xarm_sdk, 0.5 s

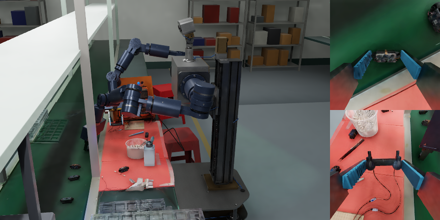R 488 -12 102, -9 65 -76, 99 15 0, 64. L 639 97 14, 30 -16 -94, -46 -89 0, 55. Base. Camera 353 1810 844, -8 -94 -34, -100 8 0
right.set_servo_cartesian([487.9, -11.9, 102.4, 179.7, -40.9, 98.7])
right.set_gripper_position(590)
left.set_servo_cartesian([638.8, 96.6, 13.8, 179.7, -20.0, -27.4])
left.set_gripper_position(511)
base.move(0.0, 0.0, 0.0)

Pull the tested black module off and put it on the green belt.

right.set_servo_cartesian([487.9, -11.8, 102.6, 179.7, -40.9, 98.7])
right.set_gripper_position(214)
left.set_servo_cartesian([638.4, 96.8, 12.7, 179.7, -20.0, -27.5])
left.set_gripper_position(665)
